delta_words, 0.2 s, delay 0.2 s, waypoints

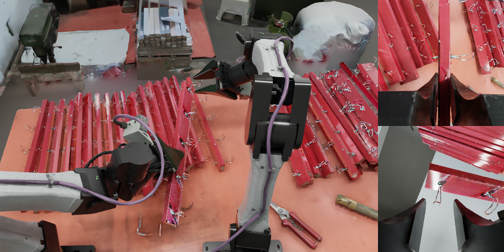R 30 547 596, -74 64 21, 6 37 -93, 40. L -32 607 398, 47 30 83, 75 -63 -19, 15. Camera 764, 0 78 63, 100 0 0

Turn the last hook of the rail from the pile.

R left 2 down 2 tipaway 1 close 1 L right 1 down 1 near 1 tipaway 0 close 15
